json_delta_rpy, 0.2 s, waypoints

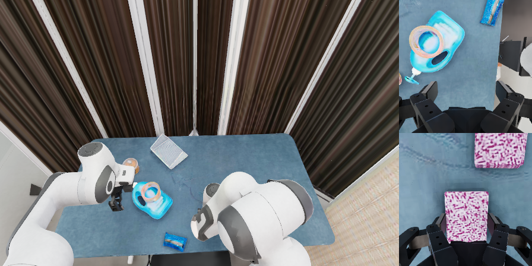R 312 -117 24, 0 1 -100, -11 -99 -1, 60. L 318 255 298, -4 -1 -100, -100 -2 4, 85. Camera -42 -60 1115, 65 -1 -76, -4 -100 -1

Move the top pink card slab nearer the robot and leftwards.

{"right": {"position": {"x": 0.2, "y": 4.3, "z": -5.0}, "rotation": {"roll": -0.7, "pitch": 0.1, "yaw": 0.2}, "grip": 0.55}}
